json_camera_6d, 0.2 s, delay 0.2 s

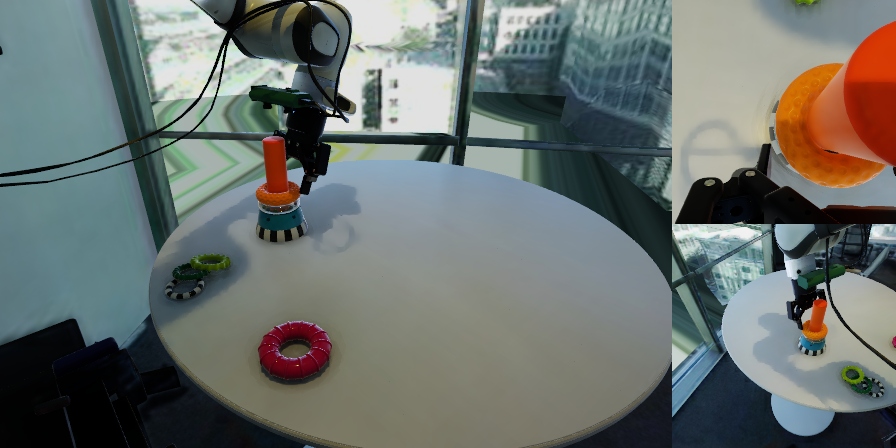R -95 -71 827, -27 95 17, -71 -32 63, 88. Camera 410, -2 -88 -47
{"arm": {"position": [-0.095, -0.071, 0.827], "rotation": [-0.646, -0.052, -0.762, -0.712, -0.319, 0.626], "gripper": 0.088}}

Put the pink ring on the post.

{"arm": {"position": [-0.022, -0.084, 0.789], "rotation": [-0.653, -0.044, -0.756, -0.710, -0.313, 0.631], "gripper": 0.088}}
